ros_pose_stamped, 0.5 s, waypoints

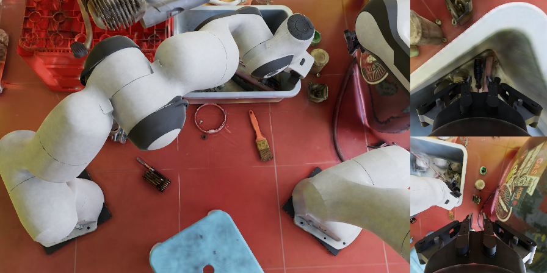R 339 -396 323, 0 1 -100, 21 -98 -1, 24. L 390 -216 59, 10 6 -99, -86 51 -5, 38. Camera -138 11 1185, 28 -3 -96, -1 -100 2
right_pose: {position: {x: 0.3395, y: -0.3957, z: 0.3232}, orientation: {x: -0.995, y: -0.103, z: 0.001, w: 0.003}}
right_gripper: {position: 0.0245}
left_pose: {position: {x: 0.3904, y: -0.2161, z: 0.0594}, orientation: {x: -0.494, y: 0.868, z: 0.002, w: 0.059}}
left_gripper: {position: 0.0384}

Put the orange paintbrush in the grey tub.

right_pose: {position: {x: 0.3395, y: -0.3958, z: 0.3234}, orientation: {x: -0.995, y: -0.103, z: 0.000, w: 0.003}}
right_gripper: {position: 0.0246}
left_pose: {position: {x: 0.3884, y: -0.2193, z: 0.0821}, orientation: {x: -0.494, y: 0.867, z: 0.003, w: 0.059}}
